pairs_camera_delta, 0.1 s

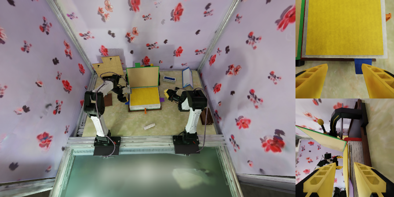R 161 -54 1039, -81 -46 36, 12 48 87, 39. L -185 -17 1022, 49 40 77, 9 86 -50, 74. Camera 963, 0 -50 -86

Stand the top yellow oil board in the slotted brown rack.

R: position x=+0 y=+6 z=+8 rotation rx=-2.1 ry=+0.0 rz=+0.0 grip=+1 | L: grip=+1
